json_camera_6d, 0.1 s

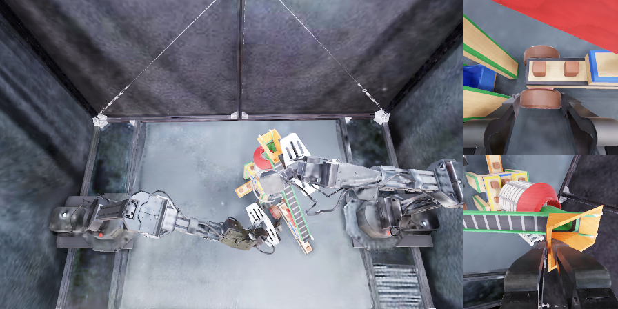R 135 11 763, -27 -11 96, -44 -87 -23, 3. L 154 208 1027, 45 -21 87, 52 85 -7, 51. Camera 1056, -2 -40 -92
{"right": {"position": [0.135, 0.011, 0.763], "rotation": [-0.857, 0.480, -0.187, -0.438, -0.870, -0.228], "gripper": 0.003}, "left": {"position": [0.154, 0.208, 1.027], "rotation": [0.727, -0.481, -0.491, 0.518, 0.852, -0.067], "gripper": 0.051}}

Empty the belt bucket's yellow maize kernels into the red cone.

{"right": {"position": [0.134, 0.011, 0.762], "rotation": [-0.859, 0.476, -0.186, -0.434, -0.872, -0.228], "gripper": 0.000}, "left": {"position": [0.154, 0.208, 1.027], "rotation": [0.726, -0.482, -0.490, 0.520, 0.852, -0.066], "gripper": 0.011}}
